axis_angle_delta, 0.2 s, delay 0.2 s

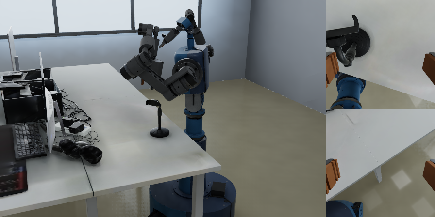R 326 -490 380, 71 1 -70, -1 -100 -3, 68. L 233 230 293, 18 -2 -98, 88 -45 17, 68. Base. Head 24 41. Camera -262 1974 818, 21 -91 -34, -97 -23 0

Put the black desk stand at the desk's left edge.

right rotation: 0.50 -0.13 -0.85 0.1
left position: -3.9 -2.5 -2.3; rotation: 0.26 0.67 0.70 9.8; gripper: 6.7
base: 0.0 0.0 0.0
head: -0.1 0.0
